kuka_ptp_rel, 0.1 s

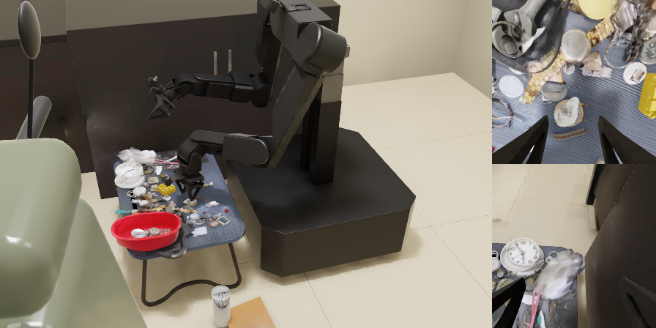R joints -6 10 0 -98 -2 0 50, 596 -269 225, 81 -8 -58, 0 -99 14, 99. L joints 28 -3 -56 65 52 68 -55, 522 56 40, 10 3 -99, 40 -92 1, 54. Torso joints 243. Base. Camera 758 1598 1227, -23 -79 -56, -96 28 0

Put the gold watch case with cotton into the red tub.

R: GRIP(99.4)
L: PTP_REL {A1 -0.43, A2 0.19, A3 0.35, A4 -0.69, A5 0.10, A6 -0.49, A7 0.52}
L: GRIP(55.4)
